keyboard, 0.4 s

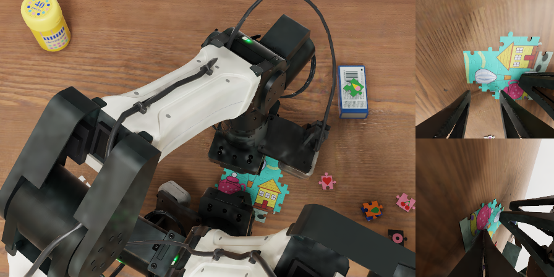R 1 838 274, 32 58 75, 18 -81 56, 0. L 7 824 333, 0 100 1, -32 0 -95, 40. Camera 850, -5 92 40, 100 5 0

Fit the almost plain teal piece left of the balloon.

L> d2 r4 w7 i3 l1 x1
